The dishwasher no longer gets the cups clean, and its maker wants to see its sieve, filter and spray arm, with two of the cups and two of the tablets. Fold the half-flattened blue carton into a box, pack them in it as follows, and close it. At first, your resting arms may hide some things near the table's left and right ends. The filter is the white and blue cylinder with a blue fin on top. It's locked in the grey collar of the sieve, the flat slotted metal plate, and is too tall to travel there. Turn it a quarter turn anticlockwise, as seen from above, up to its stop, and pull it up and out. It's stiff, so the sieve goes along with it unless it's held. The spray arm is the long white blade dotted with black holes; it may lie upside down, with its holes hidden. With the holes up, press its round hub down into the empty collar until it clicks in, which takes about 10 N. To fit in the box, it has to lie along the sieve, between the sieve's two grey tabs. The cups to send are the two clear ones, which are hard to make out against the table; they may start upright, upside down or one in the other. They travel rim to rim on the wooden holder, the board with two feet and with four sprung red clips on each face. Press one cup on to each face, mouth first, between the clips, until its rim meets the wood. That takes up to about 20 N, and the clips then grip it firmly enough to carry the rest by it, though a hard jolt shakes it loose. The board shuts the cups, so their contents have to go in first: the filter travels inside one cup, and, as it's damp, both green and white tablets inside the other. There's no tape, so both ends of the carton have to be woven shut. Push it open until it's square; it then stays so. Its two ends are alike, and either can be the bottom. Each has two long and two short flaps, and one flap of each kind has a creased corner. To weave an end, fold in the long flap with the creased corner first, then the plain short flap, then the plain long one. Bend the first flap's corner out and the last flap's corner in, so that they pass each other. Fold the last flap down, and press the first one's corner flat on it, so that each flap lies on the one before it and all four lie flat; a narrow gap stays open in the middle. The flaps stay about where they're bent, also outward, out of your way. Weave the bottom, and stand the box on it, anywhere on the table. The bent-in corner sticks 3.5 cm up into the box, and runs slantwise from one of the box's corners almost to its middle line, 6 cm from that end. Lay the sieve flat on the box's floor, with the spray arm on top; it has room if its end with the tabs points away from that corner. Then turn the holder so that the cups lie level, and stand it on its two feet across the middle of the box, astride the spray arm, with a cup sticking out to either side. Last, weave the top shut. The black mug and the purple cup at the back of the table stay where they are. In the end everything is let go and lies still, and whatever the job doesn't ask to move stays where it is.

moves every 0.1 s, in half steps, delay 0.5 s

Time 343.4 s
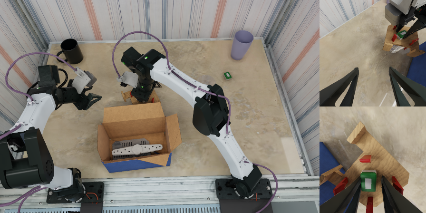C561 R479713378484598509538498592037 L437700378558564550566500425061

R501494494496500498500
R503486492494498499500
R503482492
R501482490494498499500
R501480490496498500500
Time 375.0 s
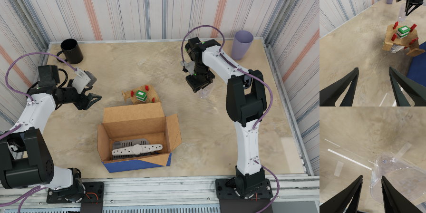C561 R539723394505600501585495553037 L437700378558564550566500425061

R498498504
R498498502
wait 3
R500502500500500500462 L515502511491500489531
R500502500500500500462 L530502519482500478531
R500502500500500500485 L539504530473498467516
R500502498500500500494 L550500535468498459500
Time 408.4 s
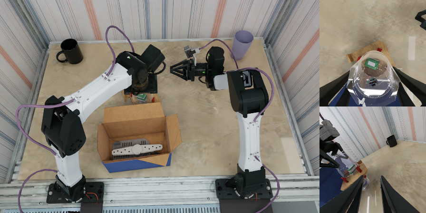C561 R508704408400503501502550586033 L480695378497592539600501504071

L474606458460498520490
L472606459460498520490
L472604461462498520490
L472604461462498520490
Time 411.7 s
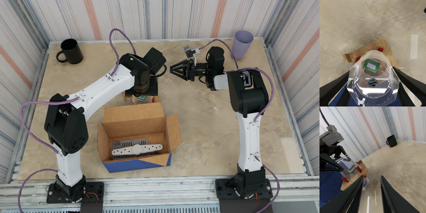C561 R508704408400503501502551586033 L480700378496593536600503503075

R487478453456492502500 L483440494501498506500
R487480453456492502500 L483432494501498506500
R489482451456492502500 L479436490499500508500
R491480451458490502500 L477440486499502508500
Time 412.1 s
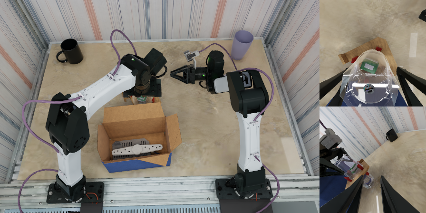C561 R508709404400504500503569573033 L481701378497594534600503503091

R489476451460490502500 L472444485500510504500
R489474449460490504500 L470444483504518500500
R489476447460490504500 L461440472507530493500
R491478447458488504500 L456422460513540487500
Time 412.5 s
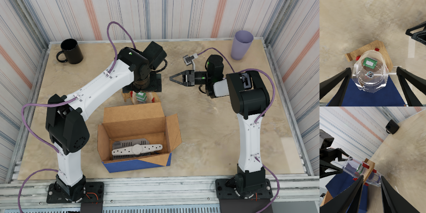C561 R507710397400504498502587550033 L481690378498593536600501503091

R491478451462490504500 L446414445515548484500
R491478453464490504500 L450416445517554484500
R492482461474490503500 L468440457513546487500
R491488469480492502500 L470452457511548489500
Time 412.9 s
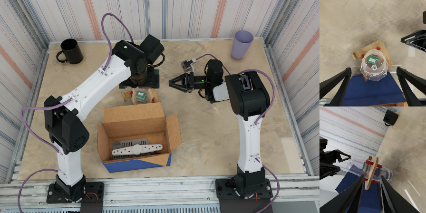C561 R506710392400503496501595531033 L479686377499594534600502498091

R489494475484494502500 L467456453509550489500
R490500477488494499500 L469462455509544489500
R480522478490494499500 L465450449513548487500
R470540479490494499500 L462448439515554484500
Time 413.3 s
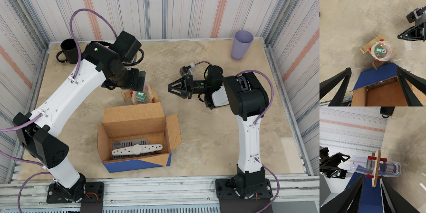C561 R505710387400500494500599510033 L468675368512592537598496479091

R474540482490496499500 L454456442517558484500
R483536488492498499500 L454466444520562482500
R494520497 L459488454524564482500
R498512500 L464504465526566479500
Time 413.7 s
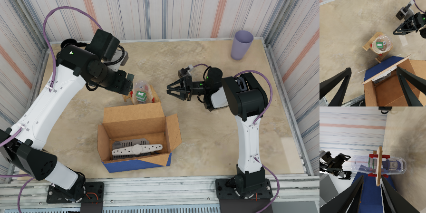C561 R503709386400499492499600504033 L463669364524590537592492461091

R498512500 L470526481532564477500
R498512500 L476536496540564474500
R498514498 L496520500538552478500
R498512498 L497516512542548482500
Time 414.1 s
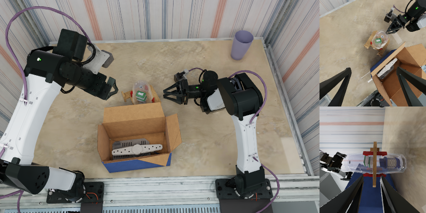C561 R500713383401499489500600500033 L451665359538585536581488443091

R500508498 L494516521545544484500
R500504496 L482534522541538486500
L490524519531530489500
L497522514527528491500
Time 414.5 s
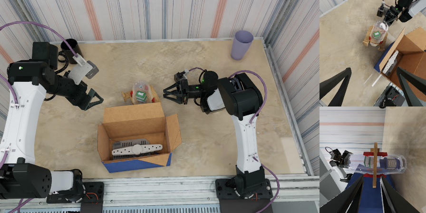C561 R500713383401499490499600501033 L442674358553579531567484427091

L499518510525524491500
L495524507519520492500
L494522505515518492500
L498516504515516492500
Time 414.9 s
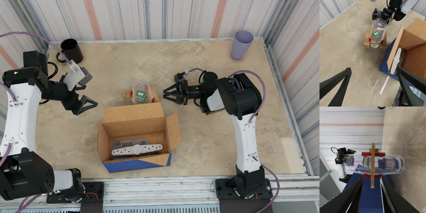C561 R500714383400499490499600500033 L439680360562572532554491416091

L500514502513514493500
L502512500511514491500
L502512500509512491500
L502512498509510491500
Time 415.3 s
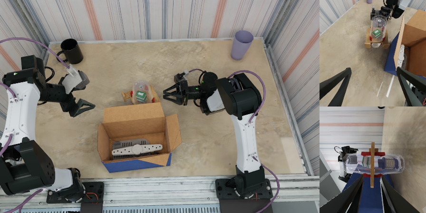C561 R500714383400499490499600500033 L436684362565569531547495412091

L504510498509510493500
L508506497507508493500
L510502497507506491500
L510498497505504491500
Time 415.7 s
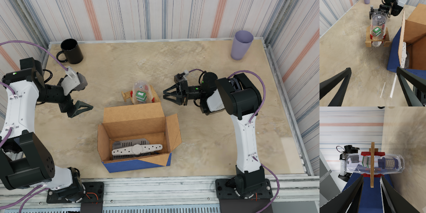C561 R500714383400499490499600500033 L434686363567568531543498410091

L510498497505504491500
L510498497505504491500
L510498497503504492500
L510498497503502494500
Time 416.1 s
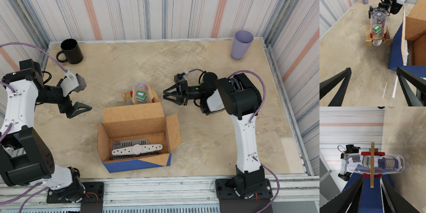C561 R500714383400499490499600500033 L434688363568567530541500409091

L506498497
L504498498
L502496498
L500496500
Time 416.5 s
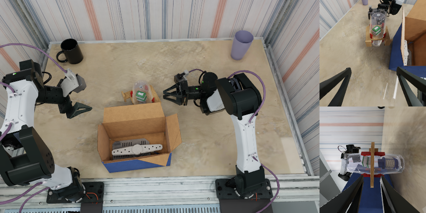C561 R500714383400499490499600500033 L434688363569565530540500408091

hold
hold
hold
hold
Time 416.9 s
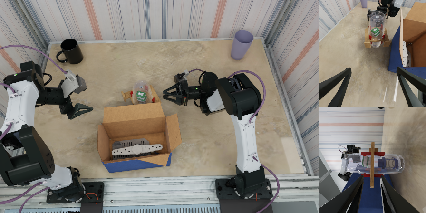C561 R500714383400499490499600500033 L435688363571564530539500408091

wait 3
R488502499
R474504499498498498500
R464502498
R460502502
R465498510
R476496516504504502500
R480496518506504501500
